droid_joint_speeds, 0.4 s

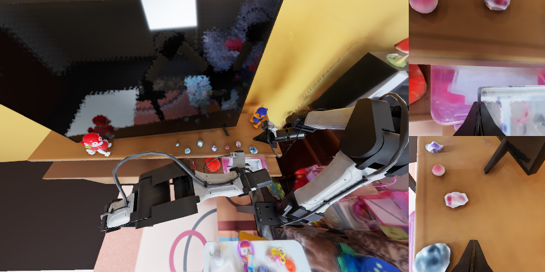R joints -19 114 63 -49 -54 -100, 327 -276 49, 17 80 -58, 98 -22 -2, 0. L joints -78 137 93 -23 -37 -74, 206 -171 -8, 65 -18 -74, -2 -97 23, 2. Camera 27 -2 576, 52 0 -85, -1 -100 -1

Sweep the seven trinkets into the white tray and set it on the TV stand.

[0.00, 0.01, 0.01, -0.01, -0.01, 0.00, 1.00, 0.00, 0.00, 0.00, -0.01, 0.01, 0.02, 1.00]
